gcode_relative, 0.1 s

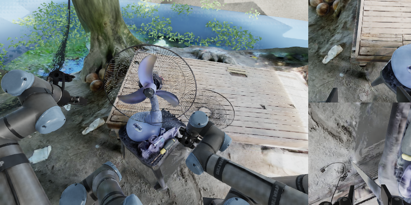R 367 -185 221, 17 -4 -98, 47 88 4, 43. L 366 406 508, 47 0 -88, 1 -100 0, 87. Camera -55 1 1068, 63 4 -77, 8 -100 1

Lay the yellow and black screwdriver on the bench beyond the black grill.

T1 G91 G1 X-7.0 Y23.9 Z8.1 A-1.4 B-1.5 C-3.0 S43.4
T2 G91 G1 X0.0 Y0.0 Z0.0 A0.0 B0.0 C0.0 S87.6
